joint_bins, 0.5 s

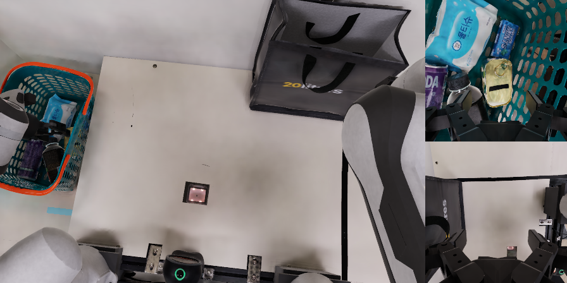R joints -1 -41 -1 -153 0 112 45, 331 -294 593, -1 0 -100, -100 3 1, 85. L joints 48 43 -15 -134 -32 165 11, 375 477 126, 6 -33 -94, 19 -92 33, 75. Camera 122 -35 1221, 25 3 -97, 11 -99 0

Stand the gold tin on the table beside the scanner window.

128 128 128 128 128 128 128 255 133 141 124 133 124 135 131 224
